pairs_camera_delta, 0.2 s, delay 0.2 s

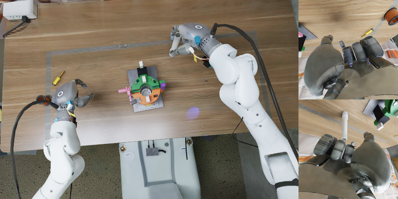R 90 -204 712, -31 13 94, -8 98 -17, 44, tips -59 -133 237, -57 -187 236, -27 -142 136, -6 -143 132, 16 -145 128. L -256 -36 787, 24 -5 97, -68 -72 14, 29, tips -49 150 226, -47 186 227, -21 153 128, -1 156 123, 20 157 118. Camera 888, 0 -16 -99

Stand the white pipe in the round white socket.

R: position x=+27 y=-41 z=+16 rotation rx=+0.9 ry=+2.4 rz=-1.6 grip=+3 thumb thumb_x=+0 thumb_y=-1 thumb_z=+0 index index_x=+0 index_y=+0 index_z=+0 | L: position x=-50 y=-15 z=+18 rotation rx=-3.0 ry=-4.8 rz=-3.4 grip=+3 index index_x=+0 index_y=+0 index_z=+0 ring ring_x=+0 ring_y=+0 ring_z=+0
